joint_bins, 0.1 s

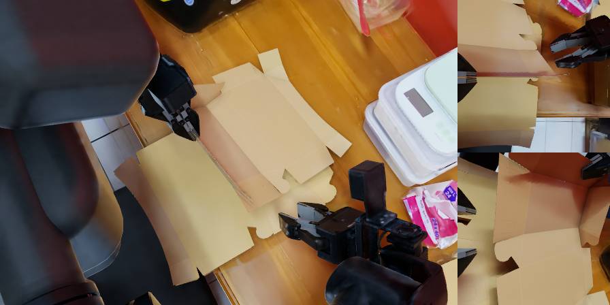R joints -9 -33 30 -101 5 35 88, 295 -116 97, -39 68 -62, 89 9 -45, 39. L joints -18 59 -54 -158 44 74 1, 197 72 182, 19 -51 -84, -98 -18 -10, 2. Camera 108 -241 966, 15 30 -94, 89 -45 0

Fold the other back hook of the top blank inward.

126 125 133 130 120 128 122 96 127 128 128 128 129 128 128 0
